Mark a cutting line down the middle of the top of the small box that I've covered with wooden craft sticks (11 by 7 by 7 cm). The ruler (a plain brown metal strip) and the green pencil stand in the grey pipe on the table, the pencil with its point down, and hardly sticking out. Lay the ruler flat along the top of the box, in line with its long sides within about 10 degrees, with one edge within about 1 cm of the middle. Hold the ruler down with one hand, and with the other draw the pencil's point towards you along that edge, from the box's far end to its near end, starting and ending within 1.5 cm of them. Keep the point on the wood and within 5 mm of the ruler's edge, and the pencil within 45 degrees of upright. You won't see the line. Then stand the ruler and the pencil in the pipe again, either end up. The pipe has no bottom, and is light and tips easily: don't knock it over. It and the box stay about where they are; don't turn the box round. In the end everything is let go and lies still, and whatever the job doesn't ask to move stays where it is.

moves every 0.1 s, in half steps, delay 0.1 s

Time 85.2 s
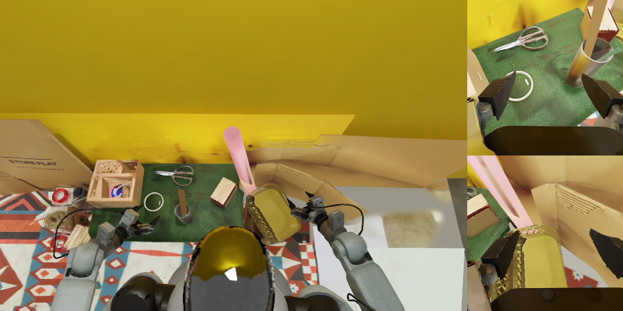C566 R561777332459554574590514540085e621721192 L423777316547562563580500440080e388713180

R452494499503488506500e517492526 L492500501498512502500
R452498499501488506492e519492528 L494500501498512502494
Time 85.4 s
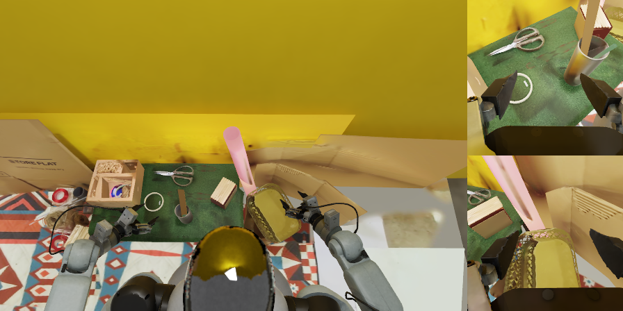C566 R555776332453551572588517545085e623721194 L422777317549562560577500436079e385712182

R438496498503484508492 L498498500500516502495
R425494495503480512494 L494496503500518502500
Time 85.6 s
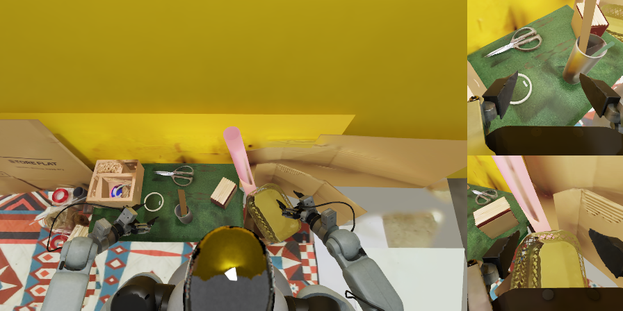C566 R549775332448549570585519550079e624721197 L423776316553563557573501432075e383711185

R451496497501488508500 L494500501498512502500
R454496501503488506500 L494498503500512502494
